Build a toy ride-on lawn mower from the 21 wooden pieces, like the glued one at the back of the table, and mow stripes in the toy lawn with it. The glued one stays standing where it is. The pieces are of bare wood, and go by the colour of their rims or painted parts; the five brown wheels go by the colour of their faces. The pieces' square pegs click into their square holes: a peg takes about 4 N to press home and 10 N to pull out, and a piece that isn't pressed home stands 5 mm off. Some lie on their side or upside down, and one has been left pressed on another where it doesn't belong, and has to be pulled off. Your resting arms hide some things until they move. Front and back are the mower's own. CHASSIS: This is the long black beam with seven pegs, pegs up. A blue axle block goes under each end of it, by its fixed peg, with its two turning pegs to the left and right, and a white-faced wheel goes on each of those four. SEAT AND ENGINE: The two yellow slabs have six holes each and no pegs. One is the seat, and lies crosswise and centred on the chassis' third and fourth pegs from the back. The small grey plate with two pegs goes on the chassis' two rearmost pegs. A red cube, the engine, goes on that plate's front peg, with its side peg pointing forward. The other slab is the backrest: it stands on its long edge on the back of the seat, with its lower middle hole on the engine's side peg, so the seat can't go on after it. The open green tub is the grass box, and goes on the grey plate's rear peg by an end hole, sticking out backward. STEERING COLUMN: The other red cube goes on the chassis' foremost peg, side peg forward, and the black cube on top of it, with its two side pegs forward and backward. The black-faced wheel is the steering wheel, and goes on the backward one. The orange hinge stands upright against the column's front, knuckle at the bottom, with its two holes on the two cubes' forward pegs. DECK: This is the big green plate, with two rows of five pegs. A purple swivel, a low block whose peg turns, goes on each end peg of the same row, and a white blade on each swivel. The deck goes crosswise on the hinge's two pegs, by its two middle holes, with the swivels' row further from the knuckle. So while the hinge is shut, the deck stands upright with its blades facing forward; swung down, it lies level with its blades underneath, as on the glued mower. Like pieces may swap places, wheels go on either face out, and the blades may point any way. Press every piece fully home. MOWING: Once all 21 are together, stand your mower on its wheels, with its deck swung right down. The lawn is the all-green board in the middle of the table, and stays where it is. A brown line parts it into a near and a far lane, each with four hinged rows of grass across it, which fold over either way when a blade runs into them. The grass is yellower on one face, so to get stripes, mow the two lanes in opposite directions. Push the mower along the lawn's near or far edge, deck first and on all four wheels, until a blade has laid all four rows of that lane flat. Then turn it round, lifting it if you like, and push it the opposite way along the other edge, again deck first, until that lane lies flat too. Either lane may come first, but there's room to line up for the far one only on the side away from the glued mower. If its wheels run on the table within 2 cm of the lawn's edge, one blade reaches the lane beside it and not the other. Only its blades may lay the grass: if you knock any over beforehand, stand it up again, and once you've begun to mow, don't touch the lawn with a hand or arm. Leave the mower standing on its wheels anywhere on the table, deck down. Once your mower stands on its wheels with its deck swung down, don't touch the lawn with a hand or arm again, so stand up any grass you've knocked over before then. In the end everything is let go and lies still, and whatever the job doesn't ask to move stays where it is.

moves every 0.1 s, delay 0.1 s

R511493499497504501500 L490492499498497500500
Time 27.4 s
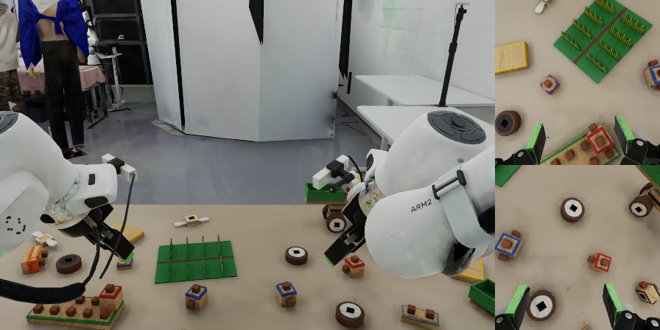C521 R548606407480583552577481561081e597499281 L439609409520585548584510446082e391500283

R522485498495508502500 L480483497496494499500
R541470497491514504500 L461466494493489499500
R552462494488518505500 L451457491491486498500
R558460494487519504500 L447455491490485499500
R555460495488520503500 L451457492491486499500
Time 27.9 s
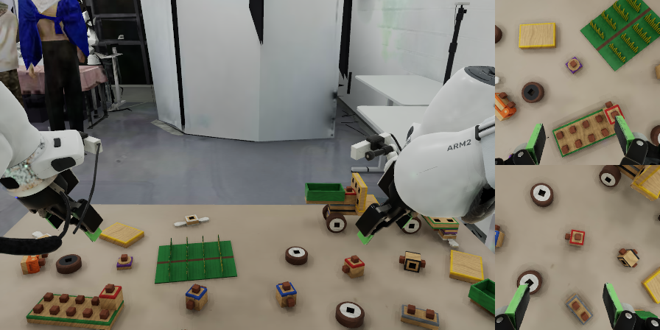C521 R567594406485589544590493544081e601500271 L422595407514590542592503462082e388502271

R538474497492515502500 L467472495493490500500
R525482498495509501500 L479482497496494500500
R508494498498504501500 L494496499498497500500
R503497499 L498499500
hold
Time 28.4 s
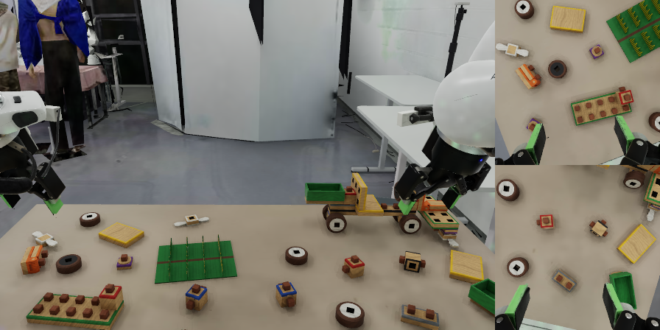C521 R581583405490593536597500526081e601501265 L409584404510593536597499474082e387503264

hold
hold
hold
R490503499499504502485 L502505499499506500492
R479505499497508504485 L505510497498511499492
R457509499495516507489 L510520495497520496495
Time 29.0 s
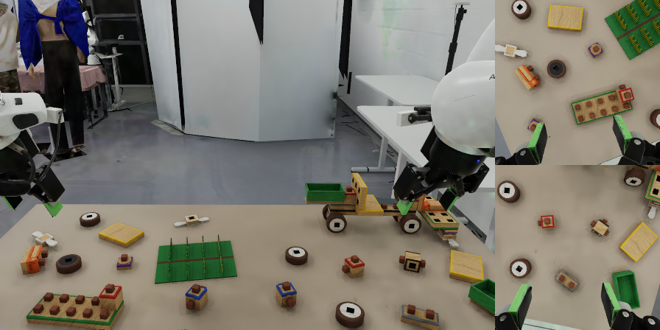C521 R577584404490593535598503520068e600501267 L410586404512593533594499467073e385503266

R445511500493522510500 L513525494497528495500
R437513500492524510500 L515529493497531492500
R439513500492525511500 L515529494499532491500
R439512500492525510500 L515529494501532490500
R438512500492525510500 L515529494502531489500
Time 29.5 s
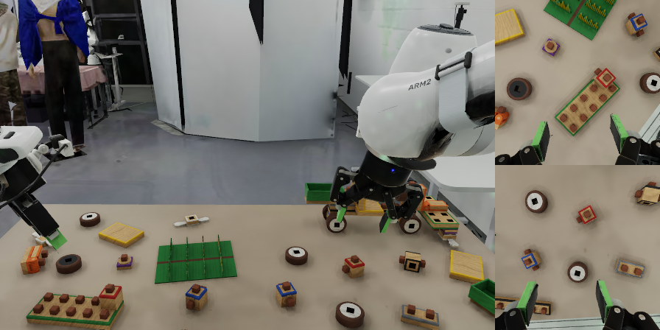C521 R550590402486595528596520479067e594500276 L416599400535592518566490426073e379502275

R437512501491525509500 L515529494504530488500
R437513501491525509500 L515528495505529487500
R438513501490526508500 L515528495507528485500
R438512500491526508500 L515528495508528484500
R438512501491525507500 L513525497509524485500
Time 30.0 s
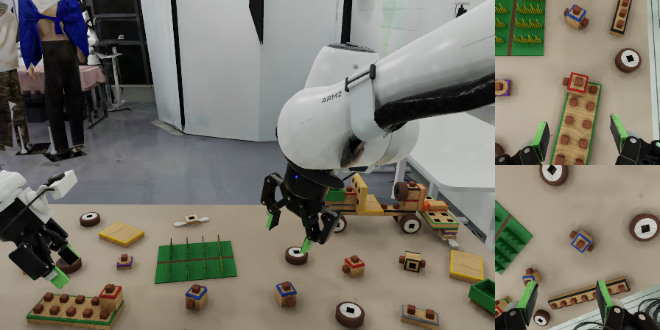C521 R517597401482597519570526434067e587500292 L424614396559581500515489402073e378502290

R437513501490525507500 L512522498509520487500
R437513501489526506500 L508512500506512491500
R437513502490526506500 L504506500503505495500
R438512500490525505500
R438512500489525505500
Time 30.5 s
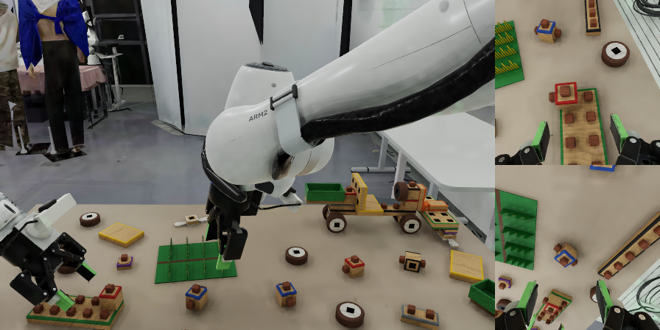C521 R484604399477597510527516405067e579505312 L428622395570571492489499401073e388502303

R442512502489524504500
R445512502490522503500
R463507502494515501500
R479503501496509500500
R495499503498504500500
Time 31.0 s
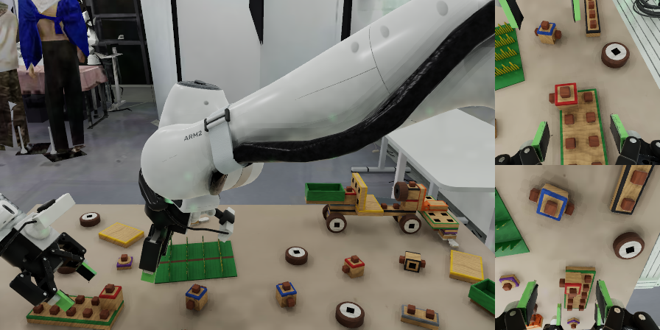C521 R458610398474597503491501400067e568515325 L428622395570571492489500401073e388502303

R499500502
hold
hold
hold
hold
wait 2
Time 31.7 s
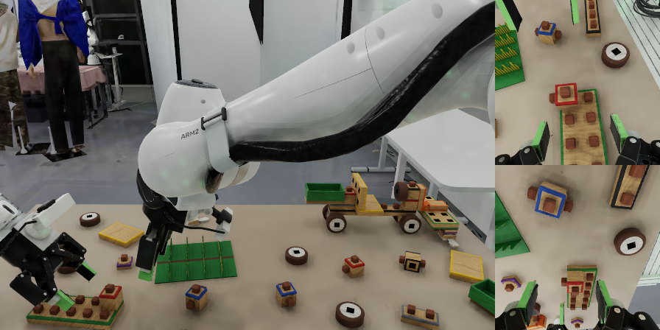C521 R458610399474597503489500401067e567516326 L428622395570571492489500401073e388502304

hold
L504509499
L508518499
L509524499
L509520500
L506512501
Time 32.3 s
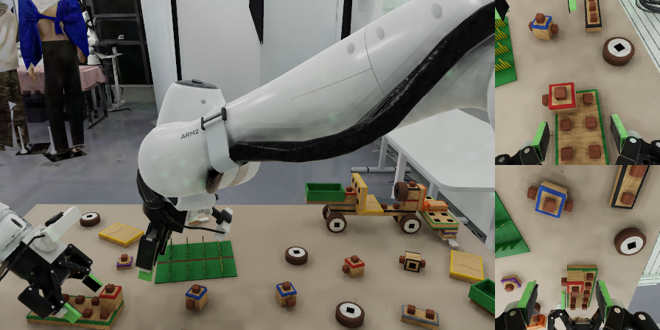C521 R458610399474597503489500401067e567516326 L432630394570571492489500401073e394503308

L504510501
L502506500499501500460
L502503500499501500460
L500499501500500500460
L499500500500500500460
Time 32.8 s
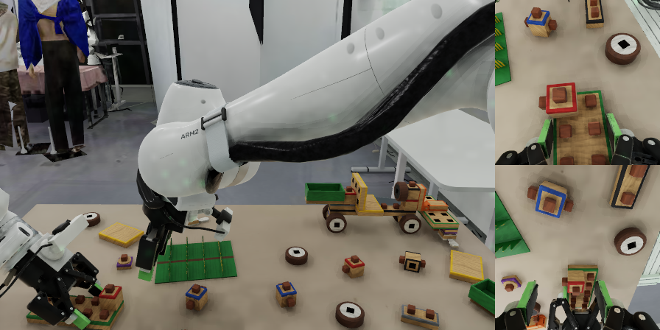C521 R458610399474597503489500401067e567516326 L433632394570571491488500401064e397504311

L500499500500500500460
L500499500500500500460
hold
hold
hold
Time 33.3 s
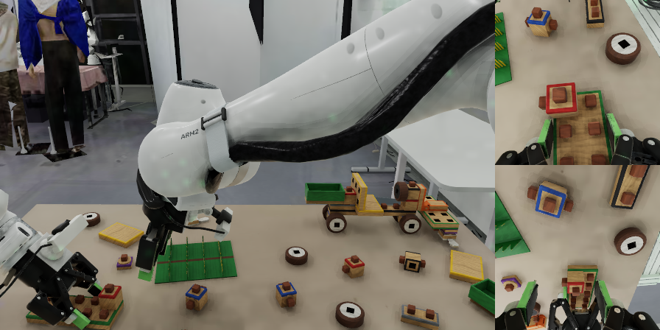C521 R458610399474597503489500401067e566517327 L433632394570571492488500401064e397504310

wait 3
R490502500
R480505500
R465511500
R459513501
R467509502
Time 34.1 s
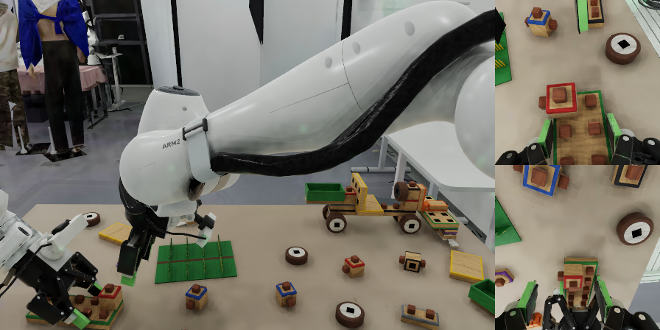C521 R445614398474596503489500401067e561521329 L433632394570571492488500401064e397504310

R479505502
R495500502e492503497
Re495500495
hold
R501498500
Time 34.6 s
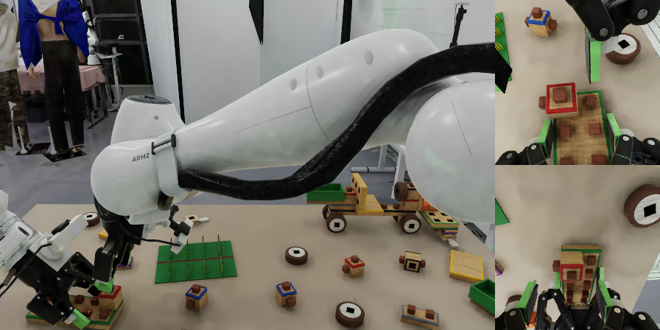C521 R440616398474597503489500401067e554527330 L433632394570571492488500401064e397504310

R502499501
hold
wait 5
R497509500
R494519501
R491523502
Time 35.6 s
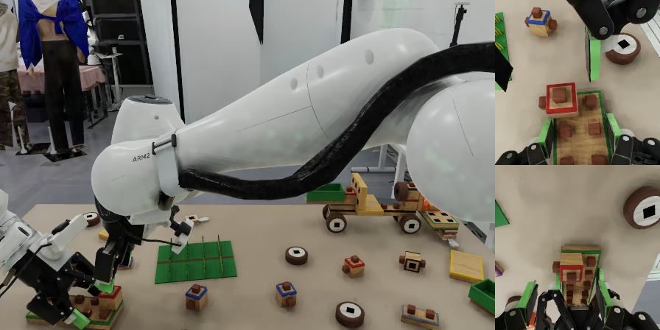C521 R440617398475597502489500401067e554527330 L433632394570571492488500401064e397504310

R491520503
R494511502e490506496
R495509501e490504494
R495505500501500501460
R498502501501500500460
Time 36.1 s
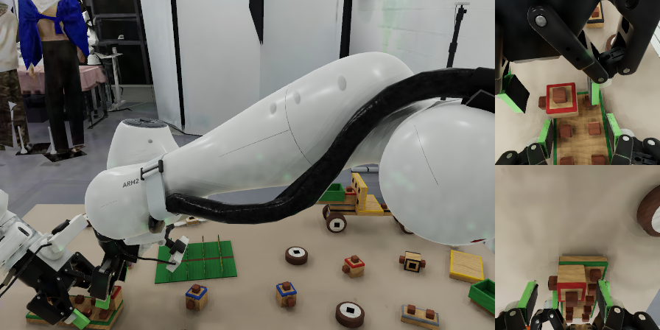C521 R437625398474597503489500401065e550531331 L433632394570571492488500401064e397504310

R501501503500501500460
R500500501500500500460
R499500500500500500460
R499500500500500500460
R499500500500500500460
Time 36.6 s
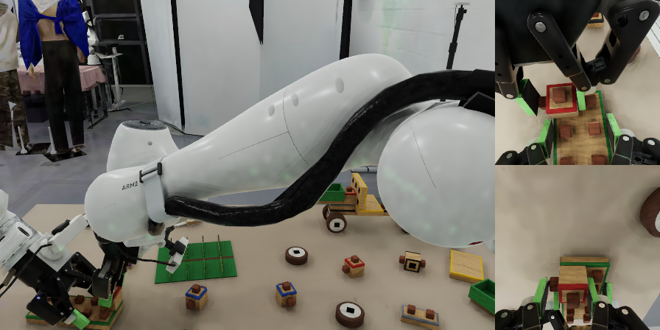C521 R437625399474597503489500401043e549531331 L433632394570571492488500401064e397504310

R499498500500500500460 L500501501
R499497500 L500502501
R499495500 L500503501
R499492500 L500505500
R498490500 L500505500
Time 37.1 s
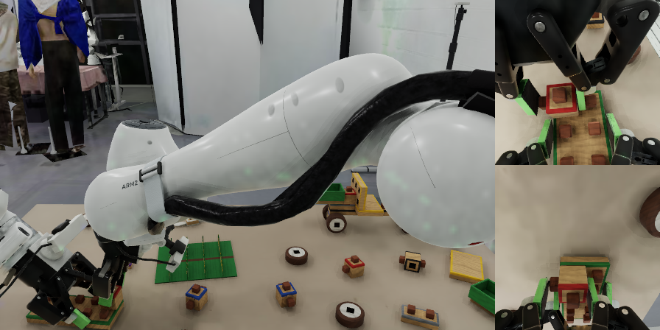C521 R437625399475597503489500401043e549531331 L433632394570570492488500401064e397504310

R498489499 L499505500
R498487499e497495491 L499505500
R497485499e497494490 L498505499
R498484498 L499504499
R502492500 L500500499
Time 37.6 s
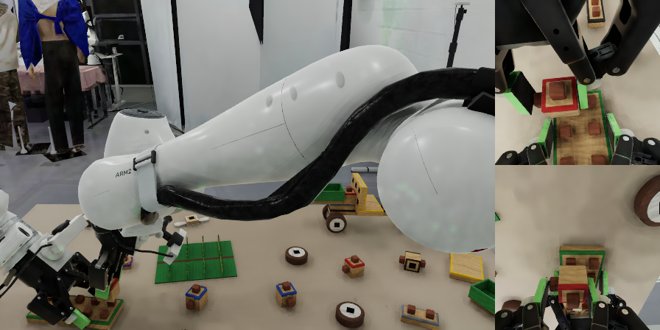C521 R436620398474597503489500401043e549530328 L433632394570571492489500401064e397504311

R503495503
R501493501 L500499499
R501495499
hold
hold
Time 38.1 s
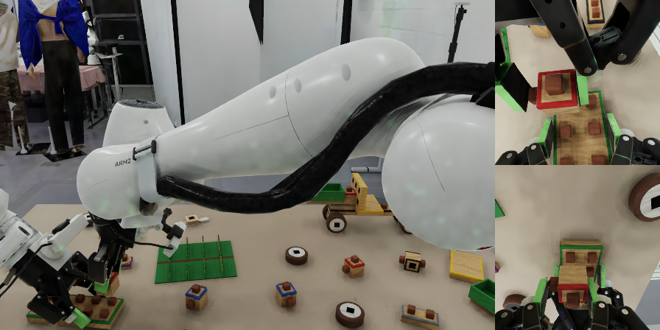C521 R436617399474597503489500401043e549529328 L433632394570571492488500401064e397504310

hold
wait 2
R512499498 L500500500499500500518
R523498495500499500490 L500500500499500500518
R545495490500497501490 L495495501500500500518
R558494487500496501490 L490491502500500500511
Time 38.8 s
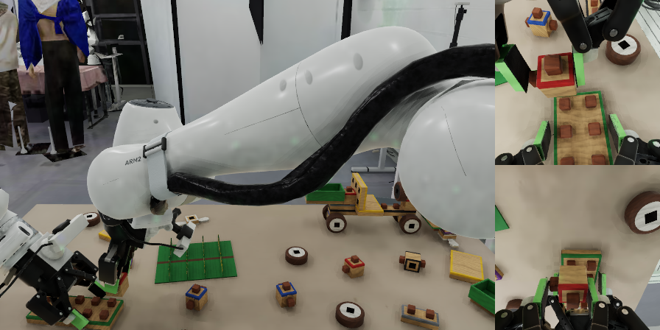C521 R445617397475597503490500400043e555523324 L433632394570571491488500401079e396504310

R568496487500496501490 L476481513502502504500
R566498487500496500490 L465474523504504507500
R565503492500496501490 L460473539506507512500
R565505496500496501490 L461479544507509515500
R562512504500497501490 L461489551507510518475
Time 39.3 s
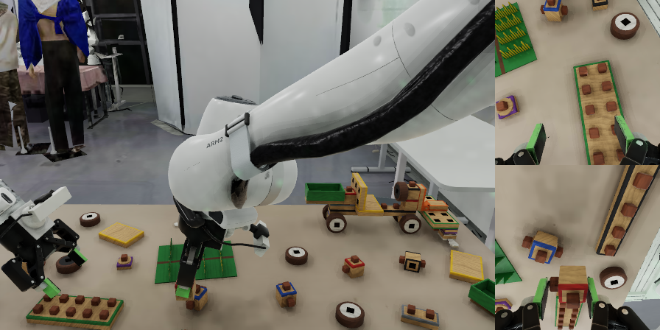C521 R481616393474597501497500400043e572508315 L415620409557582494479507403081e395505311

R558516509501497500490 L461494552507510518475
R541521513 L458499552507511518478
R529522512 L458500552506512518488
R510519506 L459505552505512518500
R503517502 L459508552504512517500
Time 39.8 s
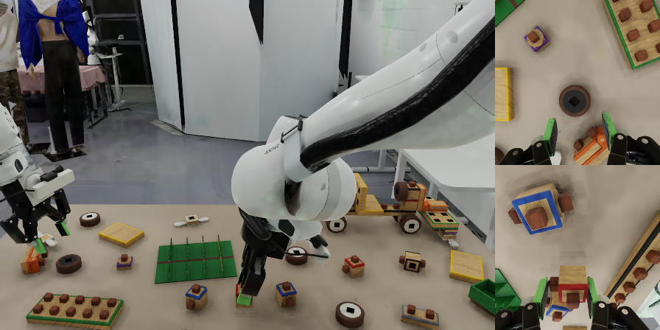C521 R500625398475597500500500400043e578506313 L396619433528596497459509409056e406512326

R498511500 L461511550503511516500
R498506500 L463512548503510516500
R499502501 L474510534501508512500
L485507521500505507500
L494501508
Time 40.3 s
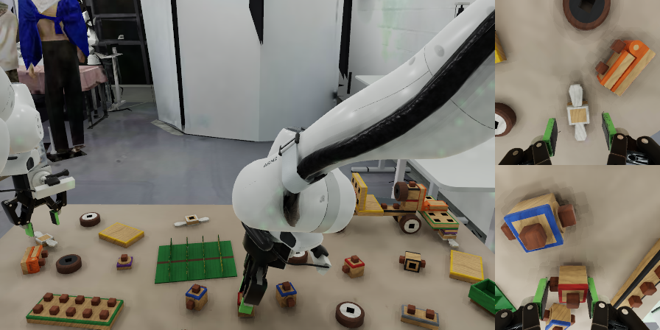C521 R501629398475597501500501400043e577507316 L378625455501600499442500418056e411527343

L497500502
Le496497499
Le496497499
hold
hold
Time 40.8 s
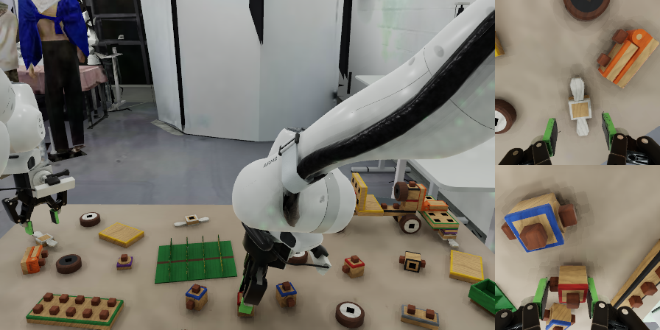C521 R501629398474597501500501400043e577507316 L377625457500600499441499419056e410528345

hold
hold
hold
R500500500500499500522 L500511499
R500500500500499500522 L500522499
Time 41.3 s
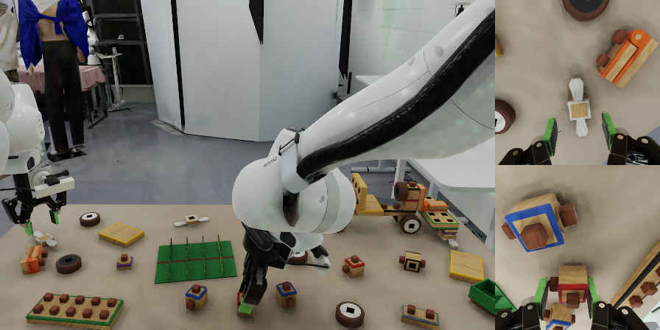C521 R500629399474597501500501400043e577507316 L377625456500600499441499419056e410528345

R502493500499500500522 L499525500501499500500
R504487500499500500515 L500518501
R507478499500500500506 L500506500501500500460
R508475498 L500501500500500500460e492496499
R506486498 L500500500500500500460e492496499
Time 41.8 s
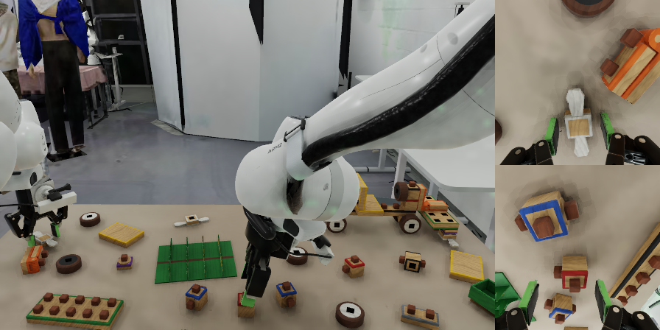C521 R502622399474596501501501400065e579506313 L377634456500600499442499419042e411530346

R504497499 L499499500500500500460
R502504500 L500500500500500500468
L502500500500500500469
L500500500500500500469
L499500500500500500469
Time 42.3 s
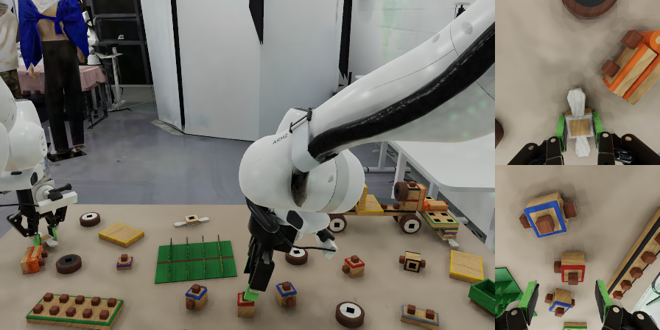C521 R503621399474597501501501400065e580505311 L377633456500600499442499419031e409529346

hold
hold
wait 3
R504495501498504505483 L499488498500498500490
R509490501497507510483 L499477495500496500490
R519480502495512519487 L498464476500486500490
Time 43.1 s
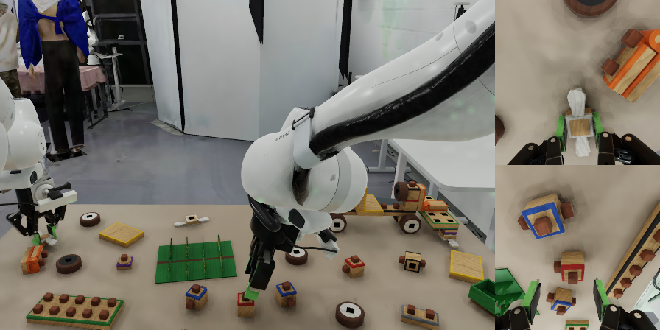C521 R504620399470595500496499400056e581504310 L377631456500600500443500418032e409527344

R523475502493517524500 L497461459499476500490
R526471502491517528500 L497473441499467500490
R526471502489516528500 L495484435500461501490
R525472503487515528500 L495494433500460502490e468461437
R515484502492508516500 L498496458500476501490e470476458
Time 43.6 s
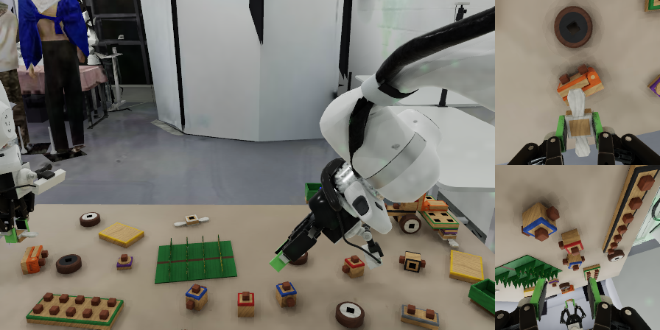C521 R517606401432574500472474408048e590501302 L375617433501600499495499400032e405511324

R514483502492507516500 L496493463500478501490e459482460
R504489501494505510500 L496498471500481501490
R518481503491507518500 L500499461500479501490
R511489502493505511500 L497499470500481500490
R517482504491506517500 L496498461500478500490
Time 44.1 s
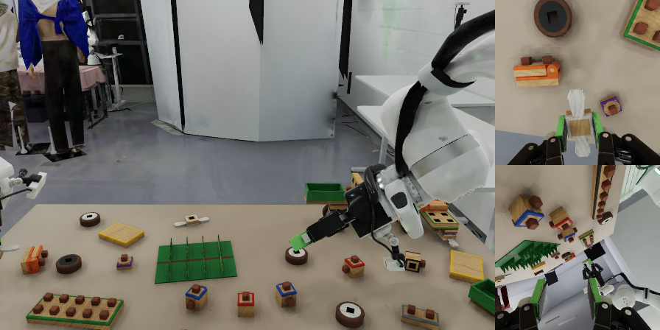C521 R524598401415553500470452418048e593500302 L374615414500600500535499406032e387503304

R509490503493504510500 L498498471500482500490
R517482504489504517500 L498502473500487501490
R521477504483506522500 L498507478500486501490
R528470506481505528500 L501508485499491501490
R530474506482504526500 L501503494
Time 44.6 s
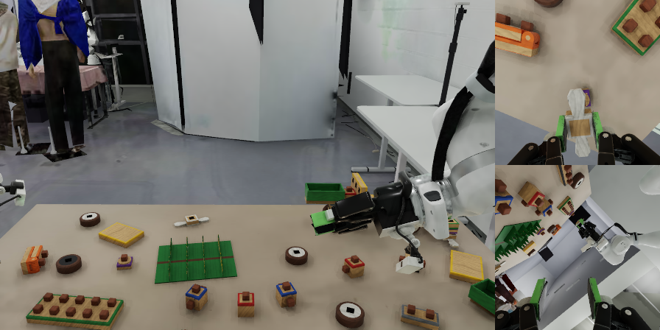C521 R533588403403523500483426435048e597501306 L373616401500600499561499421032e374503291

R516481505487501518500
R510487504492501511500
R504494503497500504500
R502497502
R500501502
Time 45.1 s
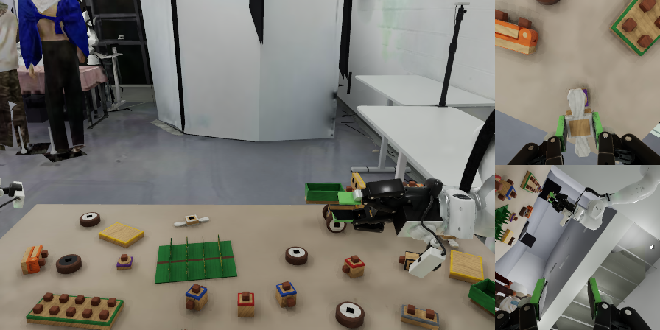C521 R541580404400500500501413450048e599503314 L373616400500600499562499421032e373503289

hold
R500501502
hold
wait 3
L500509500
L500519501
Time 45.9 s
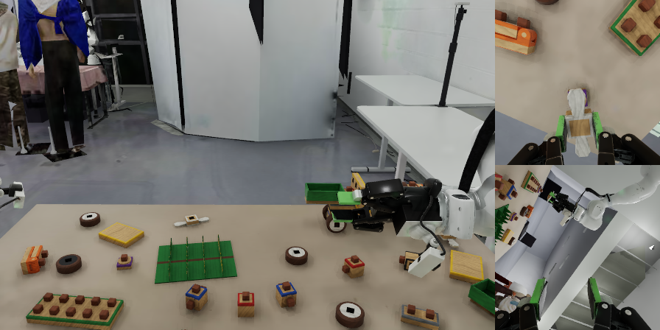C521 R541581404400500500501414450048e599504314 L373617400500600499562499421032e374503290

L501522502
L501516502501501501490
L501506501
hold
hold
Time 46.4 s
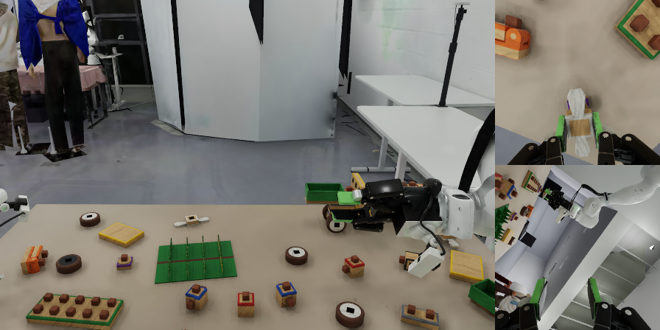C521 R541581404400500500500414450048e599504314 L373624400500600499561499421032e377502294

hold
L500503500
L500506499
L499506500
L500504501
L501504501
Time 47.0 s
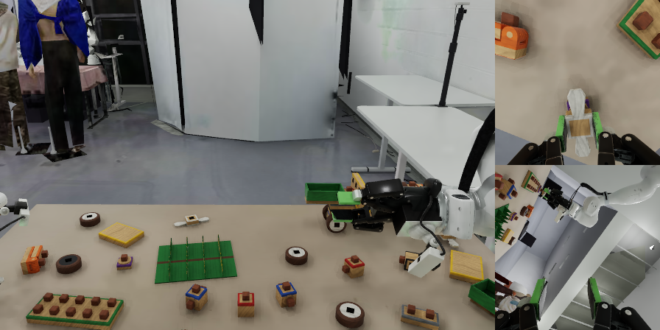C521 R541581404400500500500414450048e599504314 L373626400499600499561500421032e377502295

L501505500
L500506500
L500506500
L500506500
L501506500
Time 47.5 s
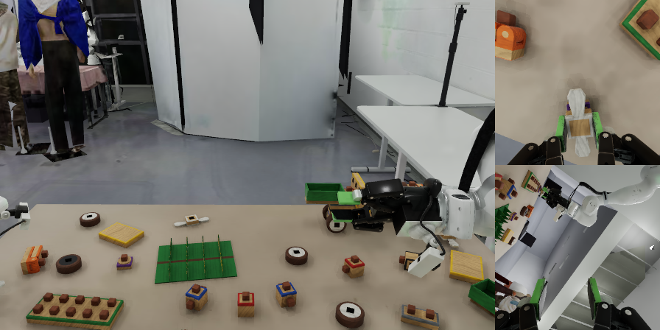C521 R541581404400500500500414450048e599504314 L373628400499600499561500421032e379502297

L501506500
L501507500
L501508500
L501508500
L500500500
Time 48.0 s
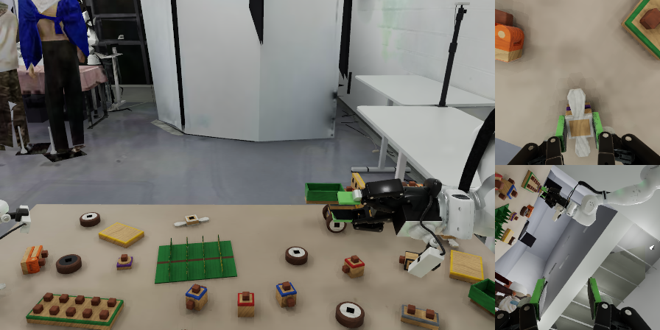C521 R541581404400500500500414450048e599504314 L373629400500600499561499421032e380502298

hold
hold
hold
hold
L505494500500503499490
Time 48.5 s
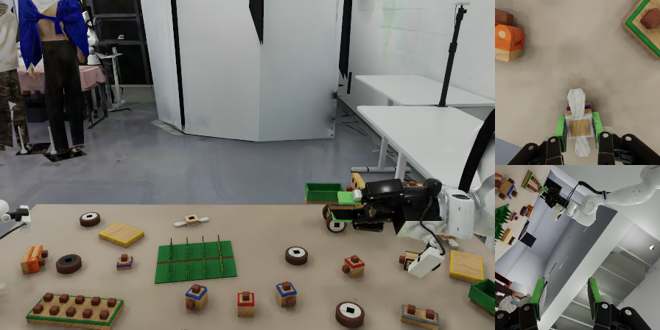C521 R541581404400500500500414450048e599504314 L373629400499600499561500421032e379502297

L511488500500507499490
L527482499500518500490
L539479500500527501490
L553481500499532500490
L555483500499535500490
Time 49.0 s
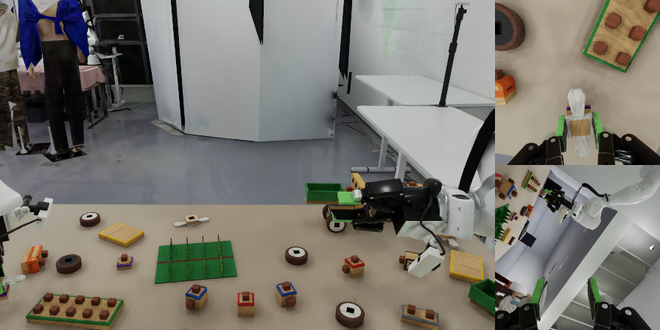C521 R541581404400500500500414450048e599504314 L386622401500600500533500406032e376503293

L548490500499531500490
L539496500499525500490
L520503500499514499490
L510505501500506499490
L501503502
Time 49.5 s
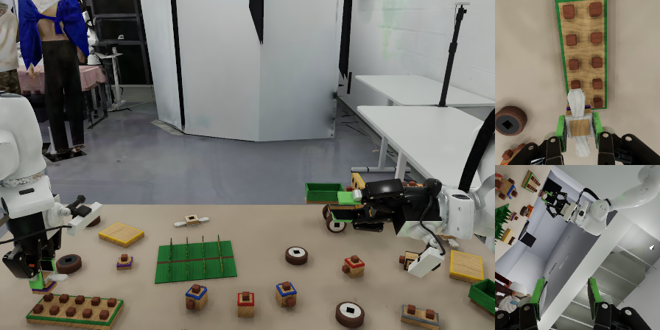C521 R541581404400500500500414450048e599504314 L406620401500600500489500401032e377502295

hold
hold
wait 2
L501503500
L501506500
L501506500
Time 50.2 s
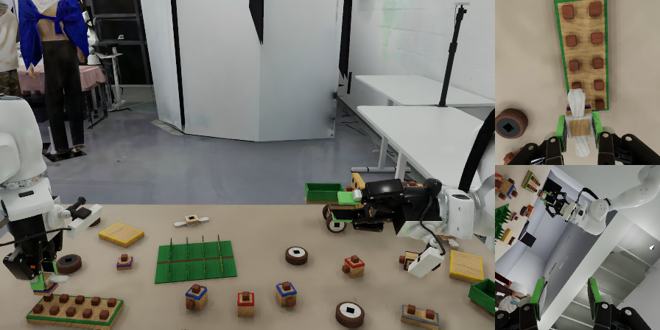C521 R541581404400500500500414450048e599504314 L406621401500600500489500401032e378502296

L500505500
L500504500
L500505500
L501506501
L501506500
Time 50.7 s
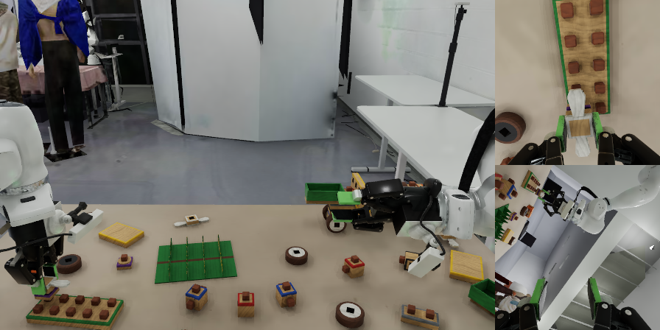C521 R541581404400500500500414450048e599504314 L406623401500600500489500401032e379502297

L500506500
L500506500
L500507500
L500508500
L500508500
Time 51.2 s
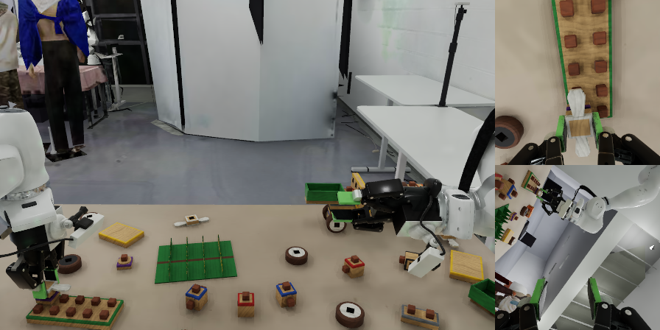C521 R541581404400500500500414450048e599504314 L406625401500600500489500401032e381502298

L500500500
hold
hold
hold
L500500500500500500522
L500500500500500500522
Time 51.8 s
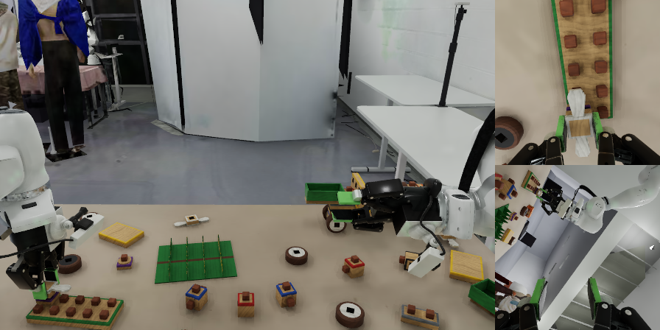C521 R541581404400500500500414450048e599504314 L406625401500600500488500401032e381502298

L501495501500500500522
L502490502500499499514
L510483514501497497505
L517479526501495495500
L530485542501493493500
